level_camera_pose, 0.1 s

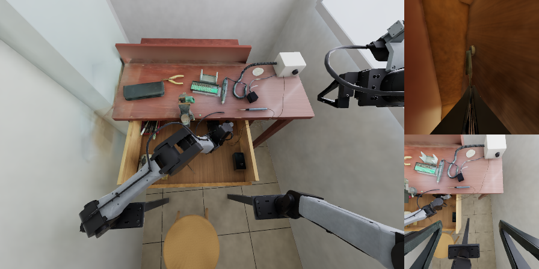R 354 256 215, 0 88 48, 100 -2 3, 98. L 77 696 395, -10 34 93, 18 93 -32, 4. Camera 574, 3 92 39, 100 -3 0
R589564304500588548600498503098 L519674349490534593518593468004

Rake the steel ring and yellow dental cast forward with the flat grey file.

L518673345490538592517592464000
